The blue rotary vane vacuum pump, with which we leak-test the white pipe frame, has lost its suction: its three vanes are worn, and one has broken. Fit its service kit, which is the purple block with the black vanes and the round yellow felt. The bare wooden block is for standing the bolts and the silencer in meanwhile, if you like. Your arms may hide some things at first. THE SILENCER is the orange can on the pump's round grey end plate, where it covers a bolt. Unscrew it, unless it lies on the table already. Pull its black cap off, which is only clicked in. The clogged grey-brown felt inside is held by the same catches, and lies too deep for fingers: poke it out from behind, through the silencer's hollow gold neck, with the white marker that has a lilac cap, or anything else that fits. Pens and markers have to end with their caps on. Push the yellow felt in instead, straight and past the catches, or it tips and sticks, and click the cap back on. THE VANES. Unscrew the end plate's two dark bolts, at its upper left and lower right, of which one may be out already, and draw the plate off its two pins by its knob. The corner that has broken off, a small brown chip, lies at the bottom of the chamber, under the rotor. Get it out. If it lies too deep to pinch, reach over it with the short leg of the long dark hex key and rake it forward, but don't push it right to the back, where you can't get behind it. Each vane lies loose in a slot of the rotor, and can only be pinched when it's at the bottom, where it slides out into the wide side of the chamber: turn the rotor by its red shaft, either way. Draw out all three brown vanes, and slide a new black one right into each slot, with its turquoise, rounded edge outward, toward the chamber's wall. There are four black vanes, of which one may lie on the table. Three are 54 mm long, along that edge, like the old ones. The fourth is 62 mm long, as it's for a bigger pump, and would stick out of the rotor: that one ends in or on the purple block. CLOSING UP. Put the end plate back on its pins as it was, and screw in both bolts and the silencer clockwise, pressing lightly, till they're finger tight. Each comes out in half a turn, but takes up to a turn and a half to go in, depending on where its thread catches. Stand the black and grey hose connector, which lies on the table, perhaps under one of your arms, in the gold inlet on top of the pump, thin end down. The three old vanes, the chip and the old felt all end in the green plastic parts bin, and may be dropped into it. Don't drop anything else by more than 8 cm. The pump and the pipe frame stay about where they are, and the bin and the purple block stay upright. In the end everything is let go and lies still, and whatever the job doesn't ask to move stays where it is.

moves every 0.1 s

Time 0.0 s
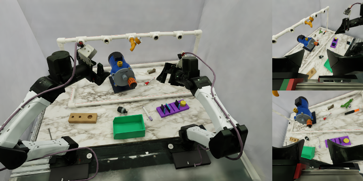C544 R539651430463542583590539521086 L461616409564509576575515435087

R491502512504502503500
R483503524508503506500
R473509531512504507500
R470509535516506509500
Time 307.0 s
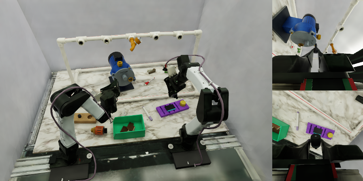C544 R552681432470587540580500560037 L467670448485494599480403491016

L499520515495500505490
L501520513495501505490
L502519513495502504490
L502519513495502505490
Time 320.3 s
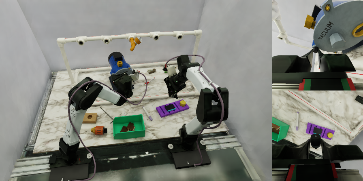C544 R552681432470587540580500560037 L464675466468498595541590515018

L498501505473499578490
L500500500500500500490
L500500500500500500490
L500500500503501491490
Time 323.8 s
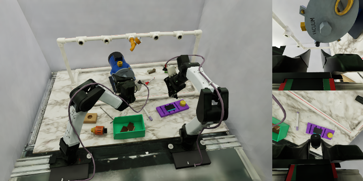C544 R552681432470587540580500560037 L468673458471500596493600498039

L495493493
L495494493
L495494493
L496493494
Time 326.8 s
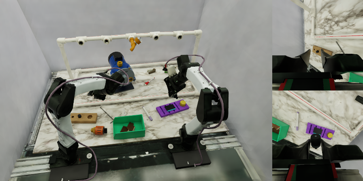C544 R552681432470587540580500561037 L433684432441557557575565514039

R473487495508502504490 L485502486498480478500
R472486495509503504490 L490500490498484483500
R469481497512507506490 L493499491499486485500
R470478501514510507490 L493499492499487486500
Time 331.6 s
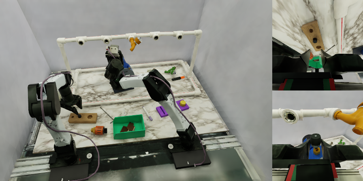C544 R473644481517475595598498482037 L412701416499600503530498595039

R505493504 L500507498496498498500
R503495503 L500504498
R500498501
hold
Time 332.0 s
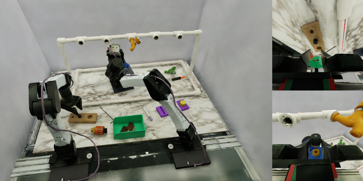C544 R474642483519474595598500481037 L412703416501600500528500596039

hold
R498501500
R498501500
R498501500
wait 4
R498504498502500499490 L500502499500504500500
R498508496504500499490 L499505499500508500500
R498510495506501499490 L499507500500510500500
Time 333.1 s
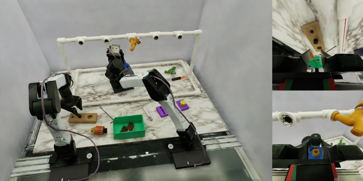C544 R474643483519473594598500480037 L412703415501600500530500595039

R499508496505501499490 L499507500500509500500
R500507496504500500490 L499509501500511500500
R500504496 L498510502501513500500
R500504495 L498512502501515500500
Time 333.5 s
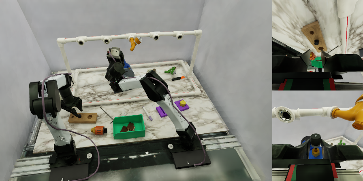C544 R474646483520470593598500479037 L412704415501600498537501593039

R499508496 L498512503502516500500
R498510497 L498509503502512501500
R498512497 L499506504503509501500
R497512497499499497490 L499504504502506501500
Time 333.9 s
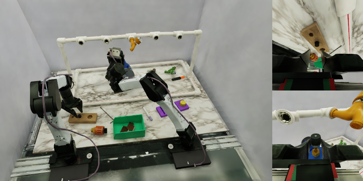C544 R475645482521468593598503479037 L411706414501600498546501589039

R498511497499499497490 L500504504502504500500
R497510497499499497490 L500503504502504500500
R497510498499499497490 L500503504502503500500
R497508498499499497490 L500503503502503500500
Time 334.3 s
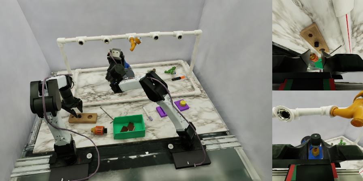C544 R475646482521468593598502479037 L411706415501600499548501588039

R497505498 L500503502
R498502498
hold
hold
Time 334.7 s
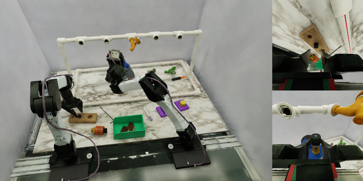C544 R474648482519469593598500480037 L411707415501600500549500587039

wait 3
R500499499
R499498498501500500490
R499499498
R499499498
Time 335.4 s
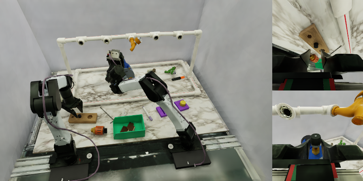C544 R474647481519468593598500480037 L411707415501600500549499587039

R499500499
hold
R498502499
R498504500
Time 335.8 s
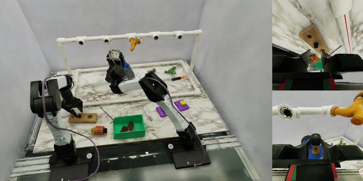C544 R474647481519468593598500480037 L411707415501600500549499587039

R498505500
R499506500
R500504500 L500503499
R500503500 L501507499
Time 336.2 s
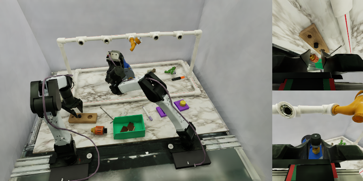C544 R474648481519467593598500480037 L411708415501600500549500587039

R500504500 L501509500
R500504500 L500510502
R500504500 L499510504
R500505501 L499510505
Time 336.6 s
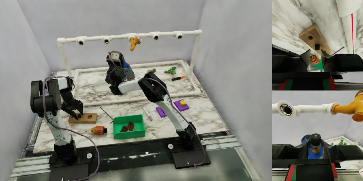C544 R474649481519467593598500480037 L411710414501600498549501587039

R500503501 L499508505
L499505505
L499502505
L499501504
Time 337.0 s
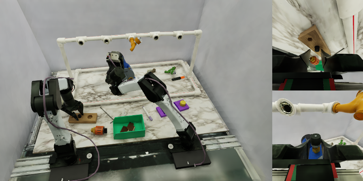C544 R474650481519468593598500480037 L411712414501600499549500587039

L500500504
L500500503
hold
hold
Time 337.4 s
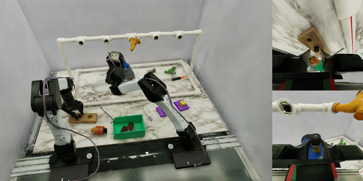C544 R474650481519468593598500480037 L411712415501600500549500587039

hold
R501503500
R501505500
R500507500
R501509500
R501507500
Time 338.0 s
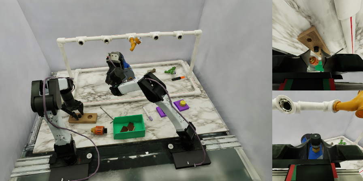C544 R473651481519468593598499480037 L411712415501600500549500587039

R501505500
R501504500
R501504500
R501504500
R501504500
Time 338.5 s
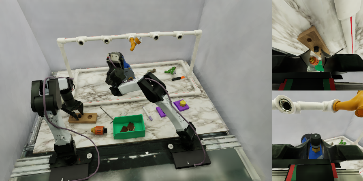C544 R474651481519467593598500480037 L411712415501600500549500587039

R500504500
R500504500
R500504500
R500504501
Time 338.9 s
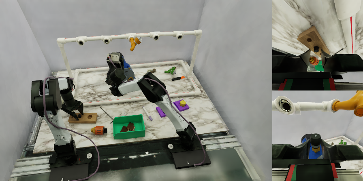C544 R474651481519467592598501480037 L411712415501600500549500587039

R500504501
R500504501
R500504501
R500504500
R499504500
R499503500
R500504501
R500504501
R500500500500500500490
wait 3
R501500501500500500530
R500500500500500500530
R500500500500500500529
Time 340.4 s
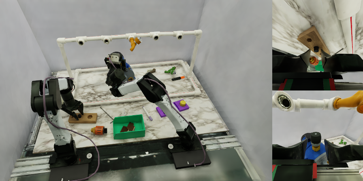C544 R473654481518468593598499480064 L411712415501600500549500587039

R501494499
R503487499502500503500
R503485498503500503500
R503486498502500503500
R502486498502500503500
R503486498502500503500
